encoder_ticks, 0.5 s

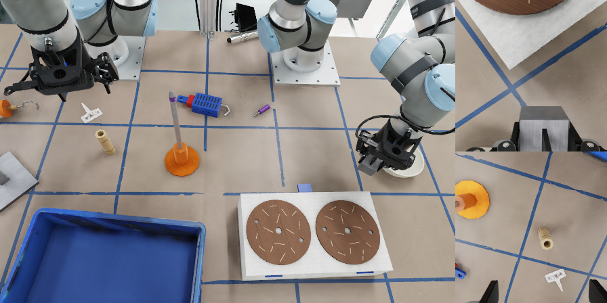R joints 90 -93 96 -87 -94 -17, 441 -256 299, -12 -6 -99, 28 -96 3, 88. L joints -66 -98 -113 -58 90 57, 515 447 125, 2 0 -100, -57 -82 -1, 45. Camera 878 10 813, -50 6 -86, 2 100 6
3075,988,3137,1062,982,1859,88,1293,930,767,1385,3069,2701,45

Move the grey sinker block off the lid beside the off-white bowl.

3075,988,3137,1062,982,1859,88,1315,952,729,1402,3069,2787,5
